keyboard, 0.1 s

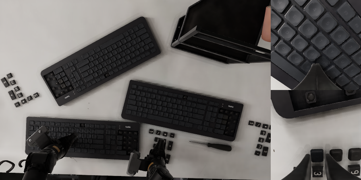R 56 852 -328, 1 100 -2, 20 2 98, 20. L -281 846 -288, -1 100 -8, 76 6 65, 0. Camera 872, -2 99 -10, 100 2 0

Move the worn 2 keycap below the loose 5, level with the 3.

R> a1 r7 z10 L> s1
